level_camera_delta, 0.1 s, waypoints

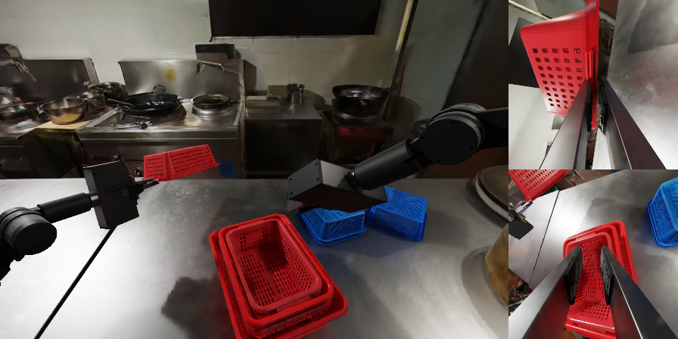R 90 342 415, -48 73 48, 88 42 24, 18. L -306 392 597, 52 23 82, 17 92 -37, 6. Base. Camera 580, -1 51 86, 100 1 0

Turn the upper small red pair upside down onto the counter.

R520540450477484453499 L420560520510488532494 B500500501
